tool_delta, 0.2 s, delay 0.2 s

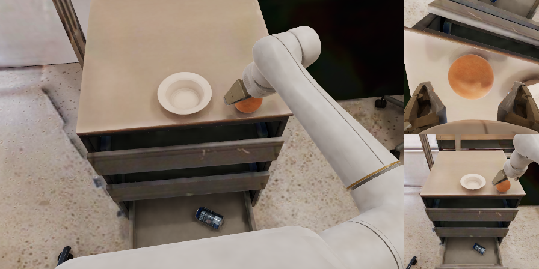R 133 691 567, -14 93 34, -92 0 -39, 120. Camera 760, 0 84 54, 100 0 0

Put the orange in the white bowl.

R501500514500500500501
